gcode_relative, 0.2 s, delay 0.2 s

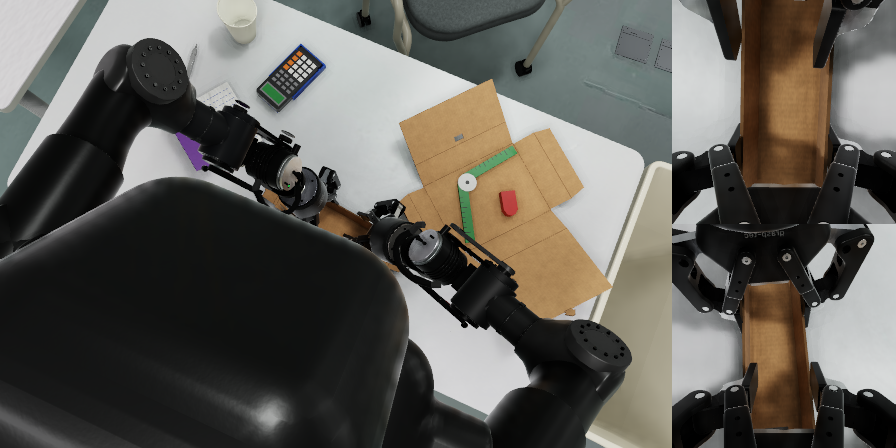R 249 -20 53, 9 52 -85, 99 -13 2, 47. L 247 43 14, 0 -29 -96, -100 3 -1, 63. Camera 89 -55 1047, 15 7 -99, 44 -90 0

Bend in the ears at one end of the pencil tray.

T1 G91 G1 X0.0 Y-3.7 Z3.4 A0.0 B0.0 C0.0 S49.9
T2 G91 G1 X-0.3 Y-0.1 Z0.0 A0.0 B0.0 C0.0 S62.1
